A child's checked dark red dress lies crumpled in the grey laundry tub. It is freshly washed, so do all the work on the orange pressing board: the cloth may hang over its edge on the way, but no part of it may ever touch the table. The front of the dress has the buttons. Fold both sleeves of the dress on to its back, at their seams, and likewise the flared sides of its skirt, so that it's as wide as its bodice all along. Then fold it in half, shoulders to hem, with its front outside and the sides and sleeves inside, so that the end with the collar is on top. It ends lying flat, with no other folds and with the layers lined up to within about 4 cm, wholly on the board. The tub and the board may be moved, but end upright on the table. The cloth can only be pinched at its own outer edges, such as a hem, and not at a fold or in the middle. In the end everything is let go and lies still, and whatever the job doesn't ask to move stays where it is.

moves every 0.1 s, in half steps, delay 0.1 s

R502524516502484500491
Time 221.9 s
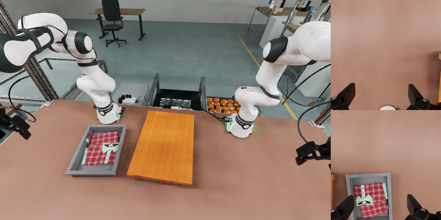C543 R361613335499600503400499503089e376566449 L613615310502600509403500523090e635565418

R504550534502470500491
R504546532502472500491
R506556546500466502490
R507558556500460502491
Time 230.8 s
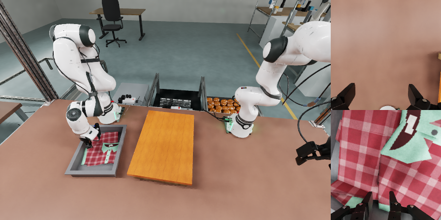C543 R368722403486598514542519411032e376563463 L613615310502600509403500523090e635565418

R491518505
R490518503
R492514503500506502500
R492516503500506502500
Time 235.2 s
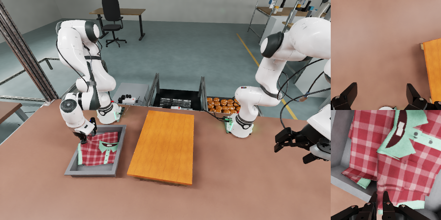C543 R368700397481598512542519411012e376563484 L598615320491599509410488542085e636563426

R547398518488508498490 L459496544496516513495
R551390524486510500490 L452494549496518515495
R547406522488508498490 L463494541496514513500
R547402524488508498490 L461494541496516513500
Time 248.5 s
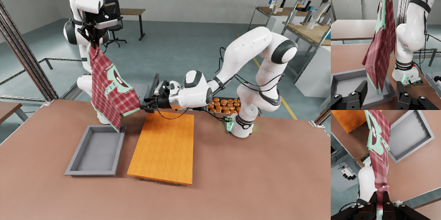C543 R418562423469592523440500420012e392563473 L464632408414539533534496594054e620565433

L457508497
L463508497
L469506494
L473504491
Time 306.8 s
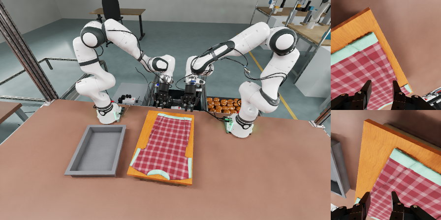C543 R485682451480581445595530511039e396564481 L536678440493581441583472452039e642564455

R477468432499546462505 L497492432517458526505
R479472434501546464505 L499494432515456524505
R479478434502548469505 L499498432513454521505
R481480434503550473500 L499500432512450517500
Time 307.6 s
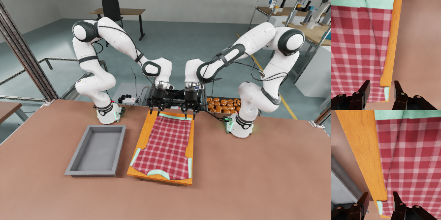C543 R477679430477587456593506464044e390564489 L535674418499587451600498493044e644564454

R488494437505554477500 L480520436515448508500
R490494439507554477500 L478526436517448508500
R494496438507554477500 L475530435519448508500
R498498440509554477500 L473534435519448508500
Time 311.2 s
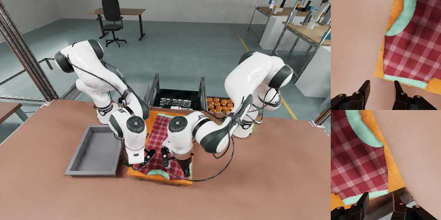C543 R454692356483598512445501416044e393576431 L522686340516599499490502599044e604579405

R505498491 L504540499507492489500
R505496491 L504540501507494489500
R505496493 L504540501507494489500
R505498493 L502540500505496491500
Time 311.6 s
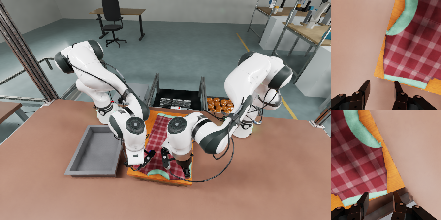C543 R454692355483598512444501417044e393576431 L523687340518598501488501599044e603580404

R505500495 L500534500503498494500
R504502498 L498524500
L500510500
hold
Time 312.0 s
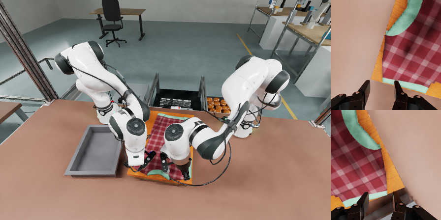C543 R455692355483598513443501418044e394577430 L522692340520598504486499599044e601583402

L504492498
L506490497
L508494499
L508496501
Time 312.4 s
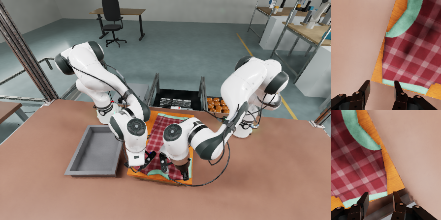C543 R455692355483598513443501418044e394577429 L521692339521598503487500599044e600583401

L508496501
L506496503
L506496503
L506496503
L506498503
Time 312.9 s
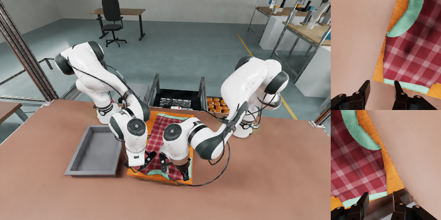C543 R454692355483598513443501418044e394577429 L522691339521598503487500599044e600583401

L506500503
L504500503
hold
hold
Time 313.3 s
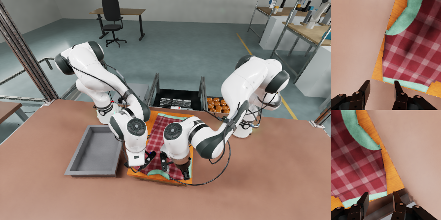C543 R454692355483598513443501418044e394577429 L523691340521598503487500599044e601583402

hold
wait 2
R494520501 L498524502500496502500
R490538501 L497542504
R488552502 L497554506500494502500
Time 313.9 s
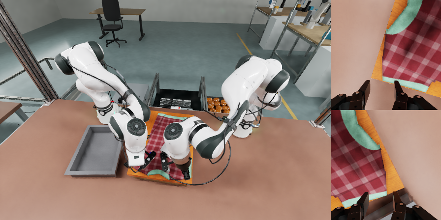C543 R453693355482597513443500418044e394577429 L523692340521598502486501599044e601582402

R494558501 L495556507
R500558500 L493552505502496500500
R506548497 L490542501
R508542497 L488538498
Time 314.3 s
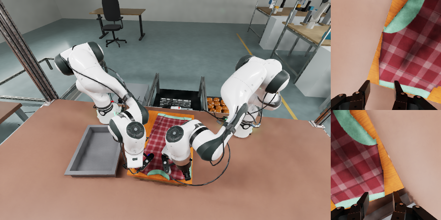C543 R451699356481597513443500418044e394578428 L524698342521598503484500599044e601583402

R508538497 L487536496
R508538497 L489536495
R508538497 L489536495
R508538499 L491536495
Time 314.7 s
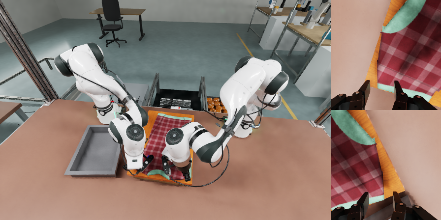C543 R450701356481597513443500418044e394578427 L524701342521598504484500599044e600584401

R510536499 L491532493
R510530497 L489526493
R512526496 L487522494
R512522496 L487518494
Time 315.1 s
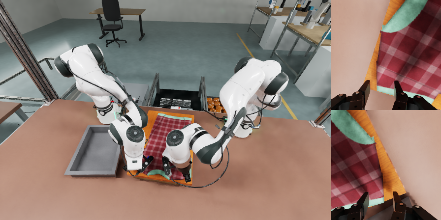C543 R450703356481597513443500418044e394579427 L525703342521598504484500599044e600584401

R512520496 L487516494
R512520496 L487516494
R512520496 L487516494
R510518497 L487516496
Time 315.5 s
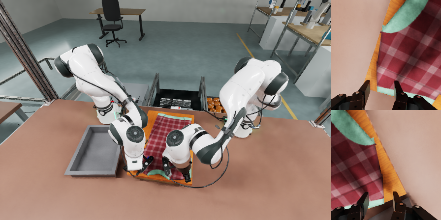C543 R451704356482597513443500418044e394579426 L525704342521598503484500599044e599584400

R506512497 L489512495
R504506498 L489506495
R502500498500500500460 L491500493500498500460
R502496498498500500460 L495496495500498500460
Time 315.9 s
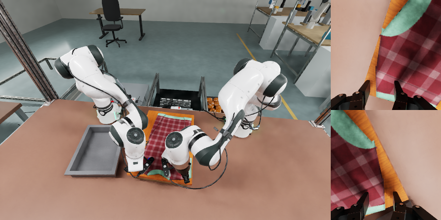C543 R451707356482598513443501418044e394580425 L523706342521598504483500599043e599586399

R502496498498500500460 L500496498500500500460
R498498500500500502471 L504498503500500500474
R497500504500500502486 L507500505502500498488
R497500504500500502488 L507500505502500498488
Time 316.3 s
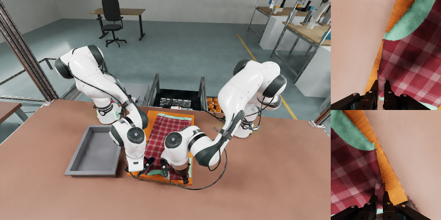C543 R452706355483598512443500418012e394580425 L523705341520598503483500599012e598586399

R497500504500500502488 L507498505500500498488
R496500502502500502488 L504498503
R496500502
R496500502
R496500502
hold
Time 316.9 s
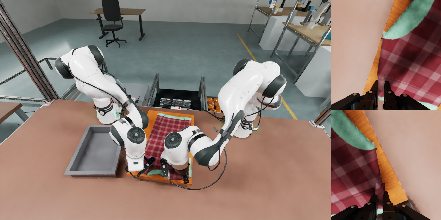C543 R452706355482598512443500418012e394580425 L523705341521598503483500599012e598586399

hold
hold
hold
hold
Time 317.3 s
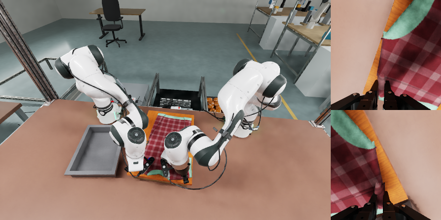C543 R451706356481597513443500418012e394580425 L523705341521598503483500599012e598586399

hold
R504498498
R504498498
R504498499
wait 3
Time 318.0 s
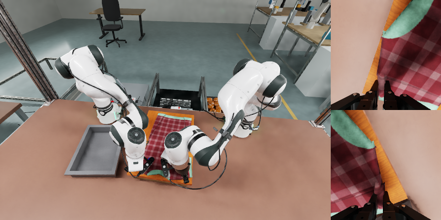C543 R451706355481597513443500418012e394580425 L524705342521598503483500599012e598586399

hold
L496498499
L496500499
L496500499
L496500499
L496500499
L496500499
L496500499
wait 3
R499476508492492487490 L502476504500506514490
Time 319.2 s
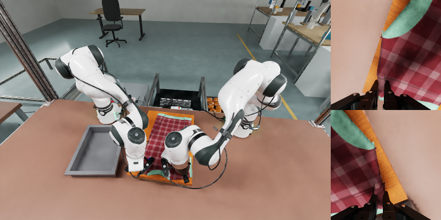C543 R451706355481597513443500418012e394579426 L523705342521598503483501599012e599585400

R498452514485486474490 L507452511498512529490
R495428525479480464490 L519430522497518541490
R479410539473478463490 L533414538500522544490
R473398560477496479490 L542404557502508530490
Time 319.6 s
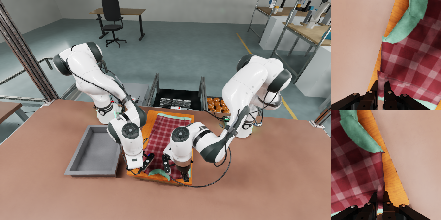C543 R456700355498600508451506413012e392575433 L521698341505600499489502599012e605579405

R474398578483516494490 L543402571502494514490
R484398593491530507490 L535402584504482501490
R495400599496540513490 L524404594505474495490
R499406599500546514490 L520412594507468491490
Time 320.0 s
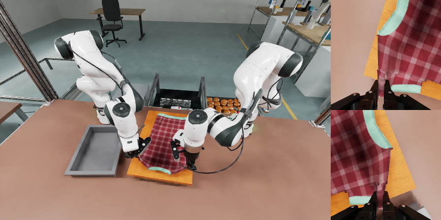C543 R457684366501600504444504417012e391567450 L527683350501600498483502599012e615570416

R500412593500550514490 L518418592507464491490
R500428581497554508490 L515432587507458495490
R501442570495556507490 L512444579506454501490
R500454561494558503490 L512456575504450503490
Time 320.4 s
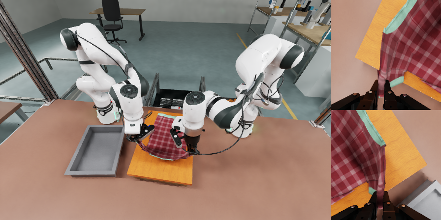C543 R461672379498600506426502432012e392564464 L528671361505600499463503593012e620566424

R498462559492558503490 L511462573504450503490
R497466557492560503490 L511464573504448503490
R497466557490560503490 L509462573504448503490
R497466557490560503490 L509462573502448504490
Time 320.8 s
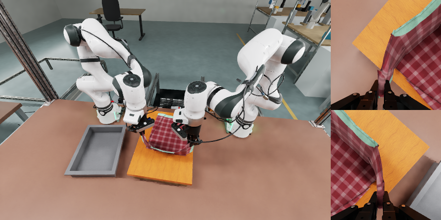C543 R464666387499600506411502454012e392563473 L529666369503600499440503580012e624564431

R495464557490560503490 L509460573503448506490
R495468555490560503490 L509464573503448506490
R495470553490560503490 L511466573503448506490
R496476549486560504490 L509472571501450504490
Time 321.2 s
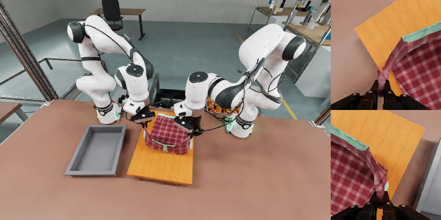C543 R468661395501600505402502480012e393563482 L529661378501600498420502561012e629563438

R496482547485560506490 L509476569499450504490
R496486545483560506490 L507480568495450505490
R496490545481560507490 L504484566495450505490
R495492541481560507490 L504486564493450505490
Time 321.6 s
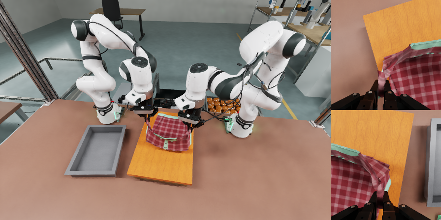C543 R472658402500600501400500506012e393565490 L530658386501600494407503538012e633562444

R493494537481560507490e509524582 L502488560493450505490
R492494535481560507490 L501488558493450505490
R492494533481560507490 L499488555491450505490
R494496533481560507490 L501490554491450505490
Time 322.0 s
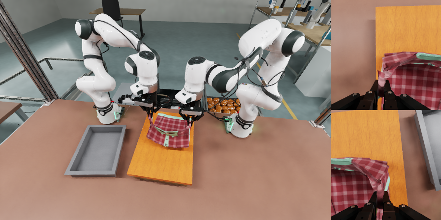C543 R475656410497600496405498532012e394567498 L530656394502599490401503512012e636563450

R494496533481560507490 L503492554489450506490
R496500535476558505490 L507498558485452506490
R499504536472558506490 L512502559481454509490
R499510540466556504490 L514508563477456511490
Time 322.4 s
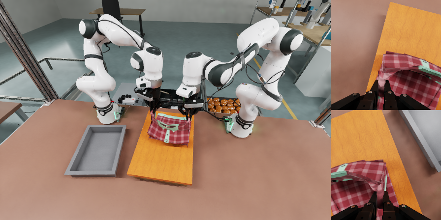C543 R479656418493599491416499555012e395570506 L529656404502599484401500486012e639564456

R498514545462554505490 L518514562474458514490
R496522547458554503490 L520520564470458514490
R492528545456554504490 L522524564468460514490
R490538544452544500490 L522532564466468518490
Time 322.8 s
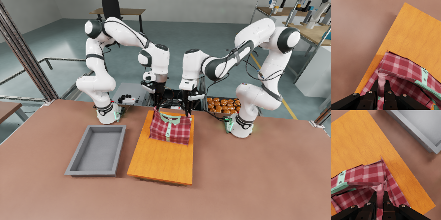C543 R483659430488597481430506572012e396577517 L530660416501596473407491464012e643566465

R487544540451536498490 L522538562466476520490
R482534518457526495490 L519528540474486517490
R486536514457522493490 L521532540474488517490
R490540515454520490490 L520536546474490519490
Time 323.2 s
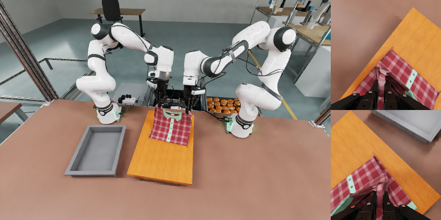C543 R485666441484593467439517577012e396586529 L533666425497591459412477457012e649571475

R493538511460518489490 L516536546478492519490
R494546513457514491490 L517546550474494517490
R493552511451512494490 L517552550470496518490
R494548503453510494490 L514548543470496514490
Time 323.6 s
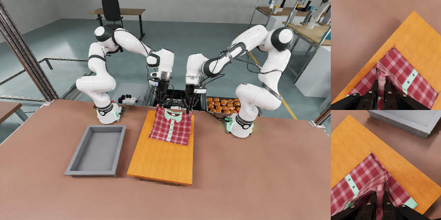C543 R487674449483588455443528577012e394595538 L535673433491585448417465457012e653576483

R494554501451510496490 L513554539466498515490
R496554497449510496490 L508556533463498513490
R499550494451508496490 L505554526463498513490
R505554493449508496490 L503560524463498511490
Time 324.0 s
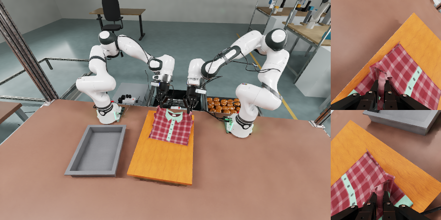C543 R486685456480578441443540572012e393606545 L538684441487576436420454462012e656583492

R507556493449506498490 L501564524461498511490
R509560493450508500490 L497566527461498509490
R508544483458508499514 L491552523469498508514e503614588
R506526471464508499500 L486534518476500505500e508610578
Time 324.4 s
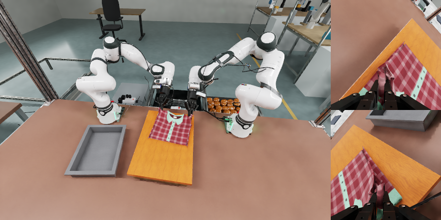C543 R487696463479567429442550564012e392618551 L540695445485563424422445470012e656593502

R505506461473508497514 L485514510484498504514
R501498460481508496507 L487502508490500501505
R501488460487508496500 L489500509
R499484460489508495500 L491502511
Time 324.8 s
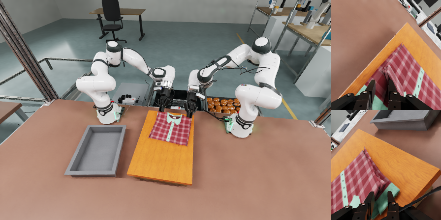C543 R488699463478561424442554560026e393626553 L539696445483556419425439474026e657603508

R499484462489508495500 L496504513503500494500
R497484462489506495500 L496506515503500494500
R500484466489504495500 L496504513
R499486474492502497500 L495502507
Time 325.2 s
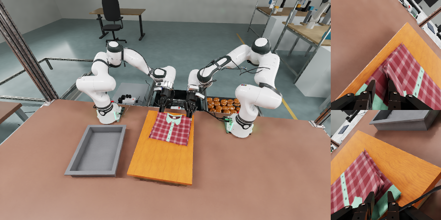C543 R488698460477560424444556561026e394627553 L539697446484558420424441473026e657604509

R498490482492500497500 L496502502
R504476512 L503482520
R509462537 L507464539
R508434560 L517436556
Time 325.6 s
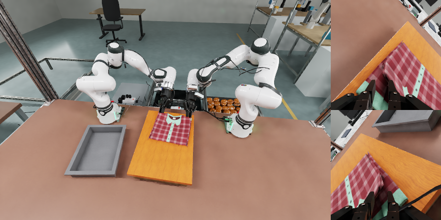C543 R489696459477558422445559560026e394629553 L539696448485558420423442472026e658604509

R506414576 L524412563e576510480
R484390565 L540382541e597506467
R464374549 L550364516
R448366533506500503500 L558354495
